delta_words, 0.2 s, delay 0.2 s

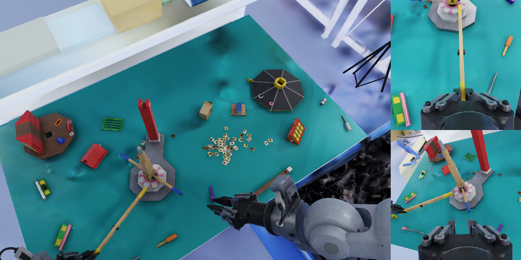R 44 702 145, -66 69 29, 65 33 68, 23. L -276 838 36, 30 87 39, 83 -4 -56, 8. Camera 906, 0 89 45, 100 0 0

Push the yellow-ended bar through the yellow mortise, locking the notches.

R right 0 tipaway 0 open 1 L left 16 up 4 away 7 tipaway 1 ccw 1 tipleft 1 close 8
